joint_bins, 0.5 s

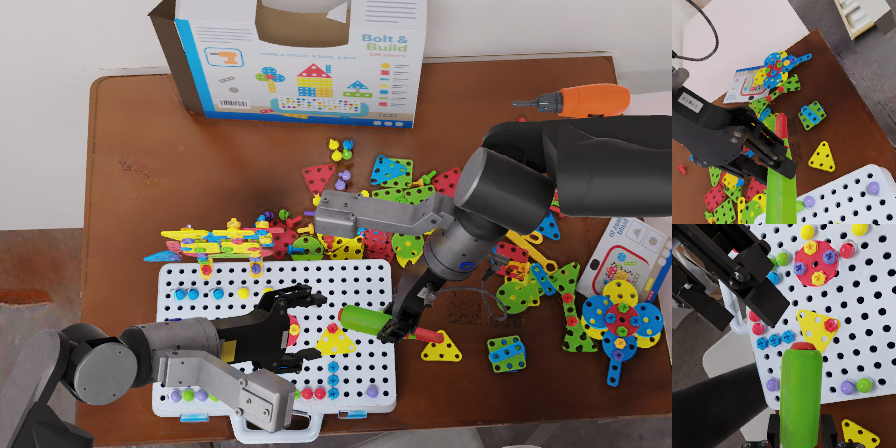R joints 105 51 -120 -116 116 52 -2, 294 -69 166, -14 42 -90, 73 -57 -38, 27. L joints -27 53 41 -115 -5 -8 -63, 315 21 192, -3 -79 -61, -72 44 -54, 57. Camera 120 67 1089, 31 -12 -94, -36 -93 0

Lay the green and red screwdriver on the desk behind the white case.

137 121 118 128 143 120 122 53 119 128 138 128 129 129 130 201
